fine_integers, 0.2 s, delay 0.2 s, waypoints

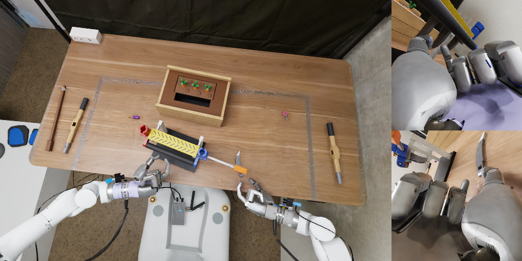R 371 -249 32, 91 33 -26, 32 -94 -8, 31, tips -64 -140 231, -60 -179 231, -30 -142 132, -10 -145 128, 10 -152 121. L 429 88 123, 90 -36 26, -38 -92 4, 19, tips -53 158 213, -52 186 215, -24 158 120, -4 160 116, 15 166 107. Camera 337 -46 882, 26 2 -96, 8 -100 0
37075,-24915,3210,-22867,-3039,-17260,3064,-6375,-13981,23055,-5960,-17928,23084,-3013,-14194,13203,-955,-14479,12828,971,-15181,12080,42851,8776,12256,17091,-2949,22119,1861,-5346,15826,21339,-5216,18552,21488,-2444,15757,11973,-361,15953,11610,1537,16561,10748

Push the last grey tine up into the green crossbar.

36703,-24684,2921,-22764,-3598,-17261,3294,-6327,-14082,23029,-5926,-17844,23063,-3014,-14195,13202,-948,-14466,12844,966,-15190,12072,42841,8756,12281,17133,-2969,22113,2098,-5321,15874,21320,-5198,18505,21472,-2444,15757,11973,-363,15958,11602,1535,16565,10744
